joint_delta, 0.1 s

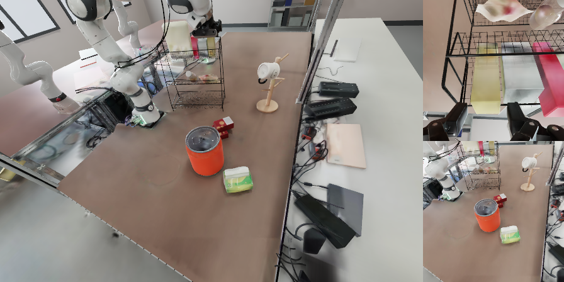R joints 12 -15 9 -119 49 103 85, 395 361 459, -19 69 -70, -97 -26 2, 55. Camera 851 -610 748, -33 56 -76, 91 39 -11

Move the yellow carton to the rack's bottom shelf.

R500492502488502511492499
